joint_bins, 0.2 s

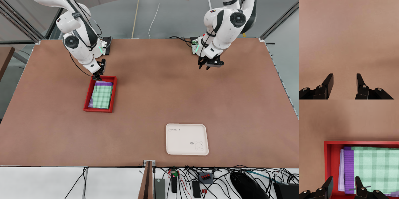R joints 52 -16 -30 -155 -11 140 -56, 356 -370 151, -1 0 -100, 100 -3 -1, 46. L joints 7 -34 -30 -156 -19 123 2, 335 396 233, 1 0 -100, -16 -99 0, 46. Camera 825 23 939, -33 -1 -94, 0 100 -2

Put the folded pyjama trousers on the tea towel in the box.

126 119 132 131 127 116 130 132 128 128 128 128 128 128 128 133
